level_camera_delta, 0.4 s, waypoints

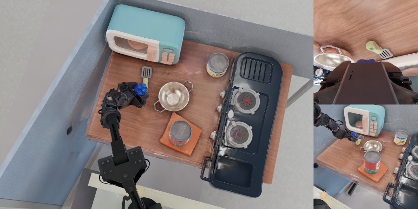R -54 1209 369, 48 76 44, -69 1 72, 48. Camera 1281, 0 96 26, 100 0 0

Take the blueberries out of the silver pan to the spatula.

R462523498519490483456
